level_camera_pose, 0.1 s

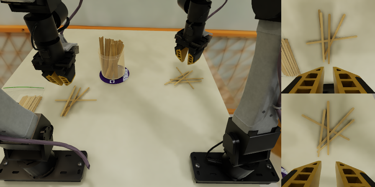R 169 352 503, 1 100 -2, 74 -2 -68, 20. L -218 351 379, 0 100 -1, 100 -1 -7, 12. Camera 454, 2 72 69, 100 -3 0
R542588376501600498574498432020 L446588345500600499600499493012

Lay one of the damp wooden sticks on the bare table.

R540590373501600498574498432020 L446590349500600499600499492012
